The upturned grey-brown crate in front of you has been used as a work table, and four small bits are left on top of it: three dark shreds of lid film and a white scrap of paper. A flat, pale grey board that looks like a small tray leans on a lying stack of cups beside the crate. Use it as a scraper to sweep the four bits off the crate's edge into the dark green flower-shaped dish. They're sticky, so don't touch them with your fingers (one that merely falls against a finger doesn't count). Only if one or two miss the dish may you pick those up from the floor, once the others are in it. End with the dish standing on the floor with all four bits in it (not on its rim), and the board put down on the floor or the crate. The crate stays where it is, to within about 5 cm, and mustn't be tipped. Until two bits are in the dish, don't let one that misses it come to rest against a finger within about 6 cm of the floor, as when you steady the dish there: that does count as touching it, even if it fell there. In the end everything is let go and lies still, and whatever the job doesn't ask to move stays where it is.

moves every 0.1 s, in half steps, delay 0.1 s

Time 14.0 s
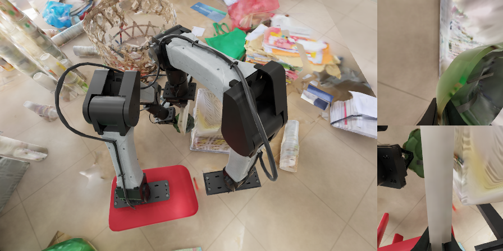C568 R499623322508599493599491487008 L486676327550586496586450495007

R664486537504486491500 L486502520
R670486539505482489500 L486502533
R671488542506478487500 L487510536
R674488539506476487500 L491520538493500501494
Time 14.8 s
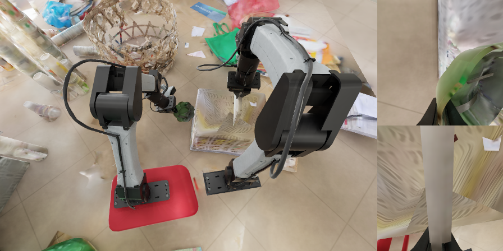C568 R554622333513599494598486486008 L486673342550586499586450492007

R672488549501476485500 L498530514491500500494
R644504538500478487500 L503530499490500502494
R617516530497478488500 L506530492490500502494
R562528519495482491500 L502530486488500501494
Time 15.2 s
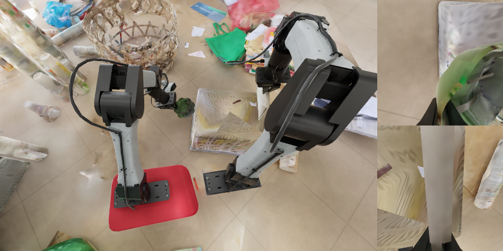C568 R578623338518598497598482490008 L486673347550586500586450492007

R528536516497486492500 L501530485488500501494
R500534509498490495500 L499530484488498501494
R487538496493492497500 L497532483488498501494
R488524497493494497500 L497530483488498501494
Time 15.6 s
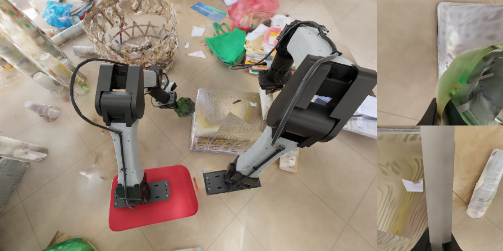C568 R582628341520598499598480494008 L487673347550586501586450492007

R495514497495496497500 L498532481488500501494
R500512496 L498526486491500500494
R500512496 L498514490
R500512496 L499504497
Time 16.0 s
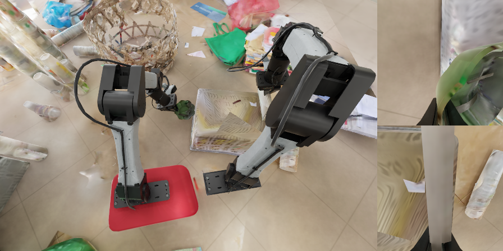C568 R581628341522598499597478496008 L487676345550586497586450494007

R500512496
R500512496
R500512496
R461514494 L497500501
R424518492496502500500
R394516494
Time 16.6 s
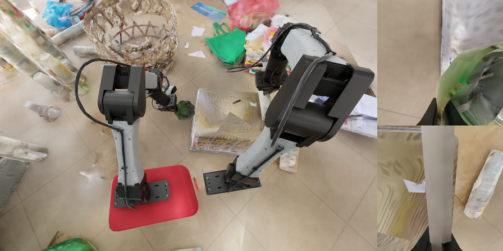C568 R579629341525597499597475497008 L487677345550586497586450494007

R382516496497504507500
R381514498498506513500
R379514497498506513500
R377512497498506514500
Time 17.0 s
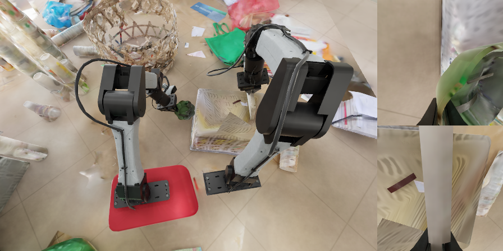C568 R563629342529596499596471499008 L487677345550586497586450494007

R375512497498508514500
R377512501498508514500
R378512505498510513500
R379512511498510513500
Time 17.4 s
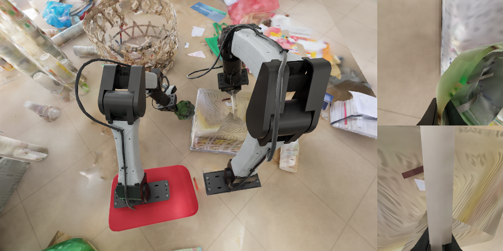C568 R545629341528596499596472500008 L487677345550586497586450494007

R379512511498510513500
R381512512498510513500
R379512511497510510500
R354512512497508510500
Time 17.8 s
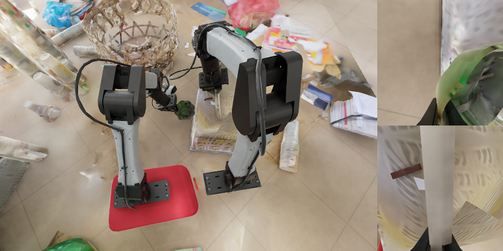C568 R528629341527596499596473499008 L487677345550586497586450494007

R329512513497508510500
R318512514498508517500
R322512514499510524500
R382476510501508536500
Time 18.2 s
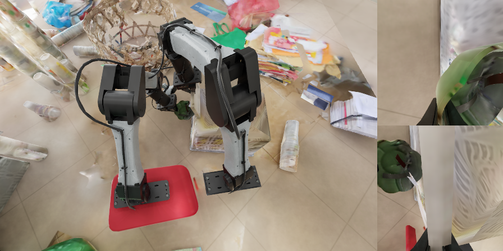C568 R499630343522597499597478499008 L487677345550587497586450494007

R447440503498508537500
R512434503500508522500
R537442507507506512500
R571450490509502500500
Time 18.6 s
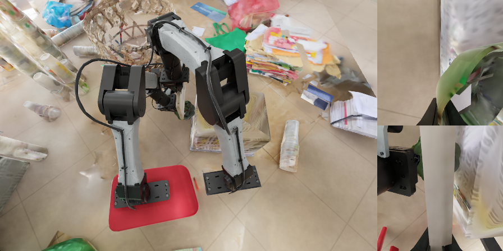C568 R493628342511599494599488496008 L487677345550587497586450494007

R602458472504500491500
R625462471505500485500
R634464476507498481500
R610468484508496484500
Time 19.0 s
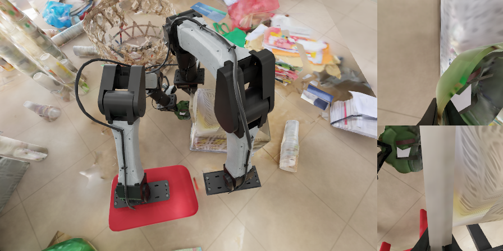C568 R508624335515598491599484493008 L487677345550587497586450494007

R587472491509494486500
R551480500509492491500
R531482506508492493500
R520484510507494495500
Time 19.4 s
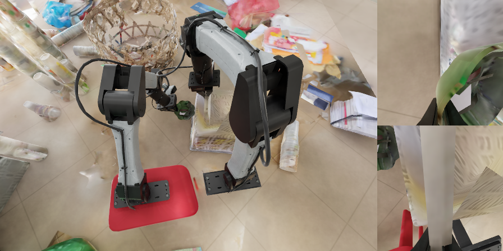C568 R519622332520598492598479493008 L487677345550587497586450494007

R517484510506496496500
R515484510506496496500
R515484510506496496500
R512484508506498496500
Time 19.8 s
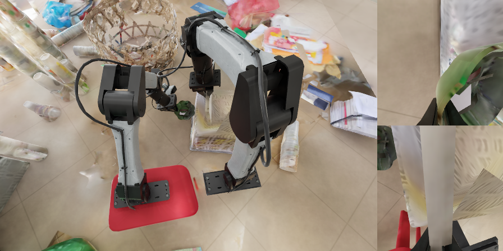C568 R520621333521597493597478494008 L487677345550587497586450494007

R508486506
R505490504
R500494504
R498496504
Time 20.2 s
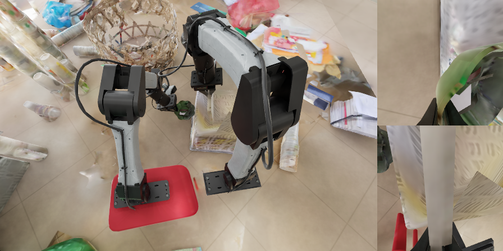C568 R522620333523597495597477495008 L487677345550587497586450494007

R498496504
R498496504
R496496503
R498498504
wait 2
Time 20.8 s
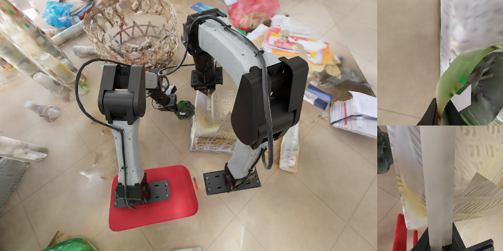C568 R522620334523597496597477495008 L487677345550587497586450494007

hold
R519502498501496489500 L480502499
R538506496501490479500 L460504501
R583512489504480451500 L427534489
R619520479505470429500 L397564484
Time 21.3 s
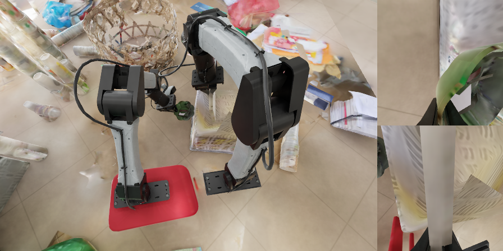C568 R524619334528596498596472496008 L485677344552585495585448495007

R639524478504466418500 L387594468
R644518483503464410500 L392614452501504507494
R615520487502470428500 L417610447498506508494
R585522490498478444500 L438598450497508507494
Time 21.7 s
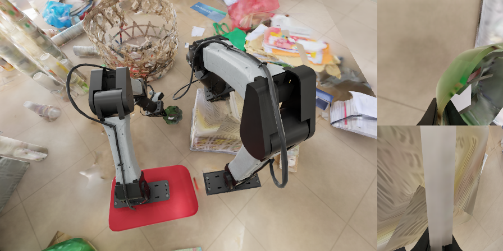C568 R542624332559580510580441507008 L469690342553585498585447497007

R551534491496486462500 L457580464498508508494
R532546489493492477500 L467570475500506509494
R521556488492494485500 L473560487500504509494
R517564484490496489500 L474554494500502509494
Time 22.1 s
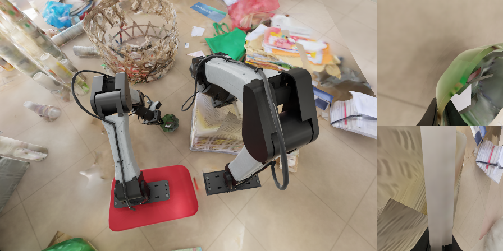C568 R549629333569570517570429509008 L464704336554584495584446496007

R516552481488498488500 L473538500502502510494
R514540480486500489500 L474522503504502511494
R513528482487500489500 L476510504504502511494
R512526484489500490500 L478508505504500511494
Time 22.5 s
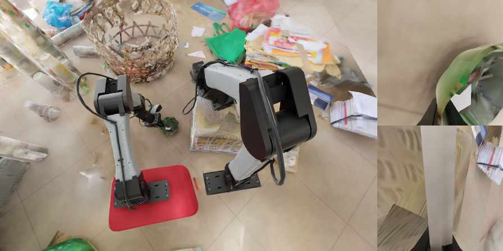C568 R549632332570570517569428510008 L464708336554584495584446495007

R512526484489498490500 L476508504502500510494
R512526484489498490500 L477508502502500510494
R509520486490500493500 L479506501500500509494
R504512491494500495500 L485506499500500509494
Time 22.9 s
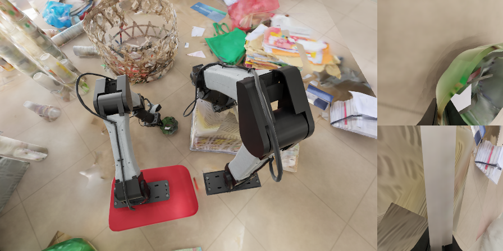C568 R550634331572568516567427512008 L463708336553585496584447495007

R501508494 L487504500501500507494
R500506496 L488504501501500507494
R499504497 L489504499499502506494
R497504496 L489504499499502506494
